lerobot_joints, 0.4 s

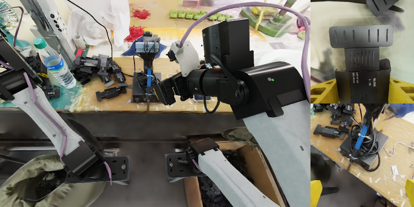R joints 14 40 54 -59 -13 -13, 190 -85 948, 61 38 -69, 54 -84 0, 94. L joints 40 147 139 -81 8 24, 390 478 761, 10 -9 -99, 28 -95 11, 49. Camera -78 -5 1272, 52 -5 -85, -5 -100 3
{"right_j1.pos": 14.1, "right_j2.pos": 39.7, "right_j3.pos": 53.8, "right_j4.pos": -59.3, "right_j5.pos": -12.6, "right_j6.pos": -13.0, "right_grip.pos": 100, "left_j1.pos": 40.5, "left_j2.pos": 147.0, "left_j3.pos": 139.5, "left_j4.pos": -81.4, "left_j5.pos": 7.7, "left_j6.pos": 24.0, "left_grip.pos": 52}

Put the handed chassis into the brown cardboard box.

{"right_j1.pos": 23.8, "right_j2.pos": 35.9, "right_j3.pos": 43.9, "right_j4.pos": -43.7, "right_j5.pos": -15.8, "right_j6.pos": -10.8, "right_grip.pos": 100, "left_j1.pos": 42.2, "left_j2.pos": 140.7, "left_j3.pos": 138.8, "left_j4.pos": -87.5, "left_j5.pos": 10.2, "left_j6.pos": 19.6, "left_grip.pos": 7}
